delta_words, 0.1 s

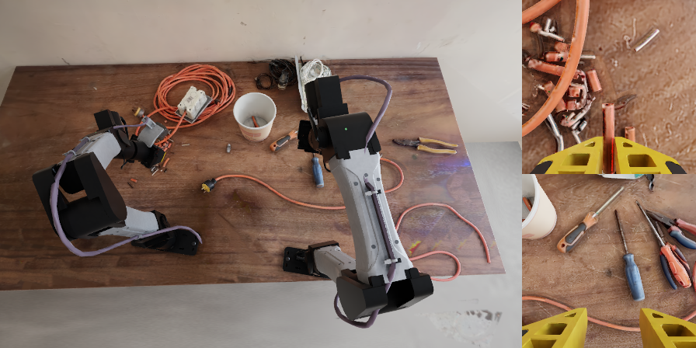R 136 572 305, 8 89 45, 99 -1 -15, 33. L -336 788 368, 27 90 35, 84 -5 -55, 6. Camera 826, 0 94 35, 100 0 0

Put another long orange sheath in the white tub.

R right 0 tipaway 0 open 1 L left 5 up 15 away 11 tipaway 2 tipleft 1 close 6
